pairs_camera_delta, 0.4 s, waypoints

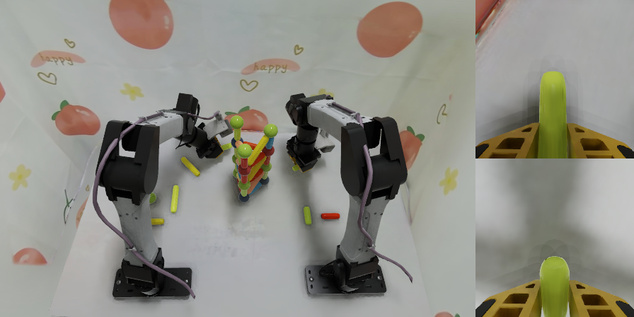R 196 20 909, 5 60 80, 47 69 -55, 17. L -62 -34 954, 58 27 77, 39 74 -55, 17. Camera 829, -1 -52 -85

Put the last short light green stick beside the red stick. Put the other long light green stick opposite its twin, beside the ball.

R: position x=-7 y=-26 z=-11 rotation rx=+4.4 ry=-1.4 rz=+0.8 grip=-5 | L: position x=-1 y=-26 z=-20 rotation rx=+4.7 ry=+1.9 rz=-0.3 grip=-5
